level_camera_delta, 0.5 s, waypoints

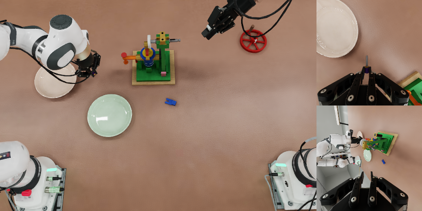R 160 708 507, -68 61 -42, 58 79 20, 27. L -316 978 497, 2 100 -1, 65 -1 76, 18. Camera 1039, -2 94 33, 100 2 0

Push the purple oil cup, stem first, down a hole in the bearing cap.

R500500500500500500499 L539441505503560516482
